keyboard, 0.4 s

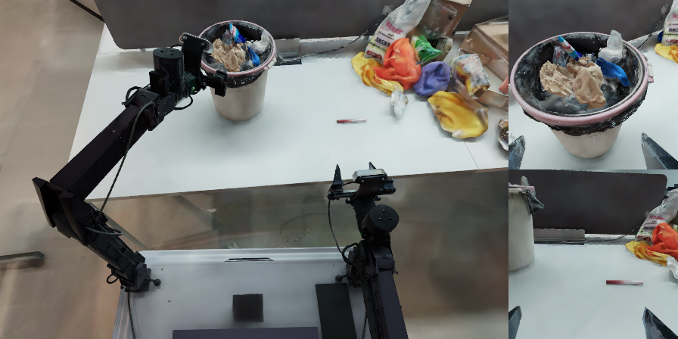R 271 693 395, -7 0 100, 100 0 7, 88. L -120 541 606, 37 37 85, 92 0 -39, 85. Camera 867, 0 87 49, 100 0 0

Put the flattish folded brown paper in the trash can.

L> a3 r2 s7
